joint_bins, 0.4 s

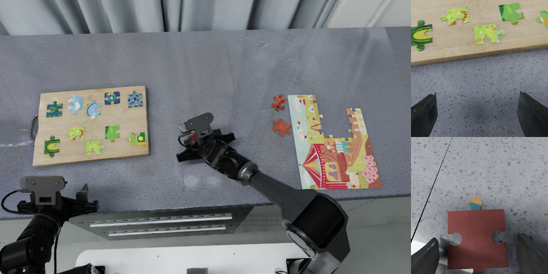R joints 43 106 -72 -23 29 41, 364 -16 12, 53 22 -82, 38 -93 0, 58. L joints 15 37 -34 -14 48 18, 206 307 104, 72 0 -69, -2 -100 -3, 69. Camera -1 4 859, 41 -4 -91, -3 -100 3

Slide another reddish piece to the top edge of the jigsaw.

128 128 128 127 128 129 107 125 129 127 132 128 123 172
